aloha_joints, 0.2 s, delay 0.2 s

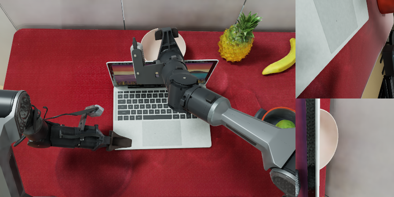R joints 49 104 -74 -62 35 -11, 412 -30 236, 79 14 -60, 59 13 80, 100. L joints -2 123 -27 -96 64 106, 207 91 61, 2 -89 -46, -23 -45 86, 100. Camera -10 11 961, 37 0 -93, 1 -100 0
[-0.028, 2.149, -0.468, -1.671, 1.122, 1.854, 1.00, 0.851, 1.809, -1.293, -1.088, 0.618, -0.200, 1.00]

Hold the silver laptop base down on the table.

[-0.033, 2.156, -0.466, -1.677, 1.097, 1.855, 1.00, 0.831, 1.821, -1.320, -1.093, 0.583, -0.215, 1.00]
